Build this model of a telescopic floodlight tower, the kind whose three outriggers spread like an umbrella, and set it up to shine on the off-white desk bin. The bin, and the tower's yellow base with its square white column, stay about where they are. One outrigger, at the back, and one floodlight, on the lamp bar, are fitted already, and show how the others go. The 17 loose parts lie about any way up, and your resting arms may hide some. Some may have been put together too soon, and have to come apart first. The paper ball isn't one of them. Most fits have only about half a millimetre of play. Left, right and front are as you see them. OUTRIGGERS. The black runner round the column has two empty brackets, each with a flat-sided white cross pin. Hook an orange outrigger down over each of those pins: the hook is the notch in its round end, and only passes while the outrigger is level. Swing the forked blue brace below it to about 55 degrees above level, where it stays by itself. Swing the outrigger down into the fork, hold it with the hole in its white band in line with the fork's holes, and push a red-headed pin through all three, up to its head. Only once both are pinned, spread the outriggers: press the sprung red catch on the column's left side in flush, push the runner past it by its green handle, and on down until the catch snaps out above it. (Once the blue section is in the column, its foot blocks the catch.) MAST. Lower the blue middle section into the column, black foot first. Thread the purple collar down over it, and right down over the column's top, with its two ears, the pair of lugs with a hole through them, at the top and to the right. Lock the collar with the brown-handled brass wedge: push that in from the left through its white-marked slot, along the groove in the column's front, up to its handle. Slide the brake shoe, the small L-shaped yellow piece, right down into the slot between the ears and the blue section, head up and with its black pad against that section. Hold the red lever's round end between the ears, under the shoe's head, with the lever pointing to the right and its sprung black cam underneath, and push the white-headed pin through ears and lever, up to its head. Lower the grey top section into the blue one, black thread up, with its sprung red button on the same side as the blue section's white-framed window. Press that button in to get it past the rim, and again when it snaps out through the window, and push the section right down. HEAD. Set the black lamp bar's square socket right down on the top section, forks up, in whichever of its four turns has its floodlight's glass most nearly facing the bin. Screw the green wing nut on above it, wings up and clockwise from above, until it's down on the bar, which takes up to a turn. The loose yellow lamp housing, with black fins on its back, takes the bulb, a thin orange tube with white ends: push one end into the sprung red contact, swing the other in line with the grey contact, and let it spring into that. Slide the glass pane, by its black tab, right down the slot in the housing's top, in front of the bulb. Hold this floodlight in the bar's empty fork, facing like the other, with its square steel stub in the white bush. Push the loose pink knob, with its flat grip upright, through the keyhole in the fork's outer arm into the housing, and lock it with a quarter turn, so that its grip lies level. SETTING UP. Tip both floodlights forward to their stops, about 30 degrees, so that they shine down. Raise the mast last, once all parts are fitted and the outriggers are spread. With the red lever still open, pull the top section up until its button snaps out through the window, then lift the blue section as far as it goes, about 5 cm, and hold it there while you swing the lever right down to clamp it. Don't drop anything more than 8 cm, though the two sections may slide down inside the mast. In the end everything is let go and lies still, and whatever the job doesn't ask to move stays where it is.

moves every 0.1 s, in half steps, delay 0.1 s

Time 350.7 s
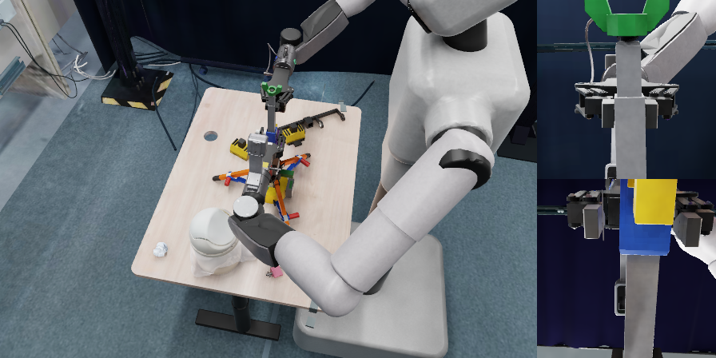C553 R504687447480498402598501479018e581644534 L504711451520499598598501480044e532675328

R500504500 L504504500500500500472
L502502500500500500482
L502502500500500500491
L502500500500500500491
